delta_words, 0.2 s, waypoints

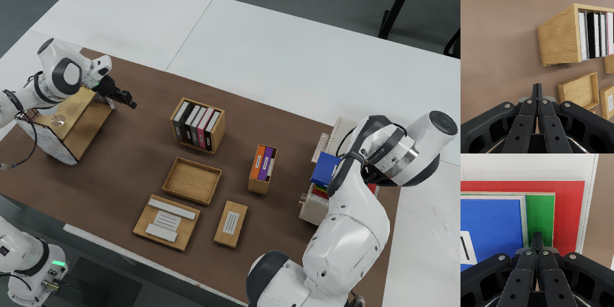R 410 931 437, -15 99 6, 89 16 -42, 0. L -364 988 780, 54 84 1, 75 -48 -46, 1. Camera 1189, 0 87 50, 100 0 0

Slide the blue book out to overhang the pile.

R left 16 up 3 near 1 tipaway 1 tipleft 1 L right 0 open 1
